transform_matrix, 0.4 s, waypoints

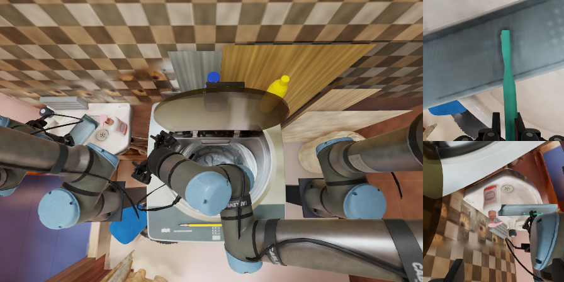R 170 211 252, 38 67 -64, -86 51 2, 88. L 246 696 -65, -2 -2 -100, 65 -76 0, 16. Camera 72 9 761, 24 -1 -97, -2 -100 1
right matrix: -0.338 -0.861 0.379 0.170 -0.541 0.508 0.671 0.211 -0.770 0.022 -0.637 0.252; gripper: 0.088
left matrix: 0.763 0.646 -0.019 0.246 0.646 -0.763 -0.016 0.696 -0.025 0.000 -1.000 -0.065; gripper: 0.016

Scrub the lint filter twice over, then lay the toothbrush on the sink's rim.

left matrix: 0.787 0.617 -0.018 0.267 0.617 -0.787 -0.016 0.682 -0.024 0.001 -1.000 -0.066; gripper: 0.000
